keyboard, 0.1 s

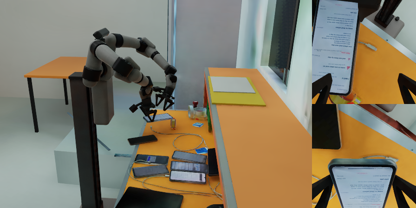R -39 725 1746, 15 99 7, -39 -1 92, 81. L 31 691 1842, -43 87 -25, -51 -1 86, 89. Camera 828, 0 34 94, 100 0 0

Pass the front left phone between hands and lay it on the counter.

R> a4 r3 w8 q1 x41 L> x1
